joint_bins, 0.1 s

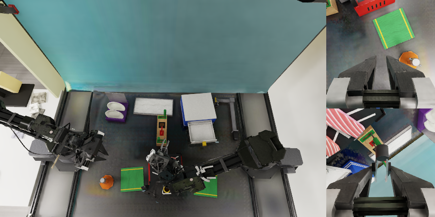R joints 22 25 -12 -43 84 -31, -35 15 189, 65 19 -73, 32 81 49, 25. L joints -16 -51 53 1 53 -1, -59 251 213, -15 -55 -82, -97 26 0, 14. Camera -232 8 1034, 44 1 -90, 4 -100 1

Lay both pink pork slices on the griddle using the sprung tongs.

121 121 136 119 114 145 73 128 128 128 128 128 128 64
